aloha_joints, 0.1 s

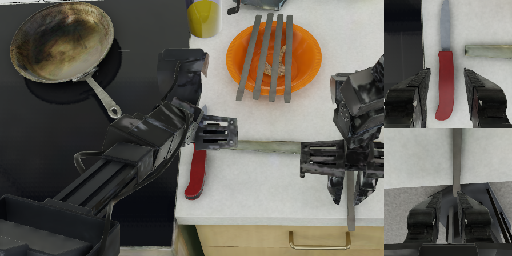R joints 2 30 41 7 20 26, 279 -272 49, -5 3 -100, -52 -85 0, 20. L joints -44 58 -23 17 30 -25, 468 -112 59, 39 -22 -90, -49 -87 0, 41. Camera -12 0 854, 54 -12 -84, -40 -91 -13
[-0.774, 1.018, -0.408, 0.288, 0.516, -0.434, 0.63, 0.038, 0.525, 0.715, 0.114, 0.350, 0.452, 0.30]

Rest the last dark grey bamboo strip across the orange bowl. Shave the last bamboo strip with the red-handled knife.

[-0.764, 1.054, -0.430, 0.285, 0.510, -0.426, 0.62, 0.053, 0.570, 0.774, 0.146, 0.268, 0.418, 0.29]
